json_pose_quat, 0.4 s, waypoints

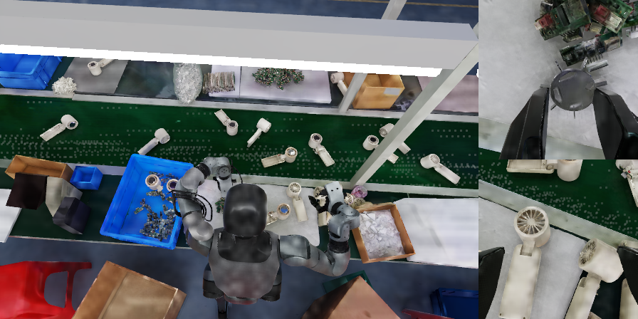R 241 -267 159, 72 34 -61, 43 -90 0, 82. L 287 104 12, -15 -5 -99, -30 95 0, 30. Camera -189 15 1108, 50 3 -87, 10 -100 2
{"right": {"position": [0.241, -0.267, 0.159], "rotation": [0.099, -0.874, -0.197, -0.433], "gripper": 0.082}, "left": {"position": [0.287, 0.104, 0.012], "rotation": [0.079, 0.153, -0.985, 0.012], "gripper": 0.030}}

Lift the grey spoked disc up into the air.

{"right": {"position": [0.242, -0.259, 0.156], "rotation": [0.084, -0.857, -0.224, -0.457]}, "left": {"position": [0.284, 0.102, 0.036], "rotation": [0.083, 0.156, -0.984, 0.010], "gripper": 0.000}}
